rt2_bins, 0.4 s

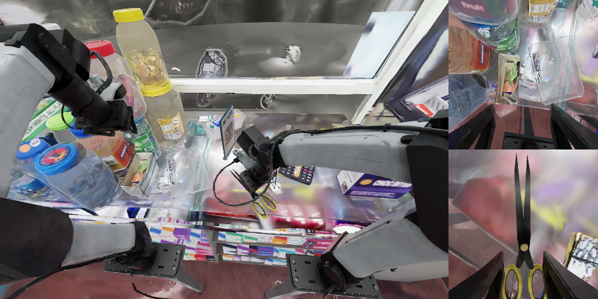R 234 -51 56, 21 17 -96, 63 -78 0, 43. L 245 316 275, 39 6 -92, 17 -99 0, 59. Camera -81 -4 559, 68 9 -72, 8 -100 -4

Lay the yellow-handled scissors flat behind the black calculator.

0 128 128 117 127 129 127 142 128 128 128 128 128 128 99
